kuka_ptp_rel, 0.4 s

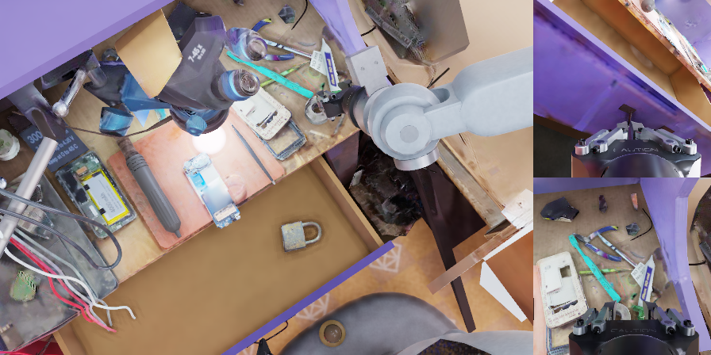R joints 32 38 -83 117 133 0 66, 503 -194 70, 54 -10 -84, -17 -99 1, 38. L joints 118 -62 -22 -115 -55 -5 11, 212 139 -78, 78 -42 -46, -1 -74 67, 6. Camera 226 121 1025, 21 -14 -97, -55 -83 0

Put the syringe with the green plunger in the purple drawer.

R: PTP_REL {A1 -2.88, A2 3.06, A3 1.11, A4 -6.99, A5 1.69, A6 7.68, A7 2.65}
R: GRIP(37.4)
L: GRIP(0.0)
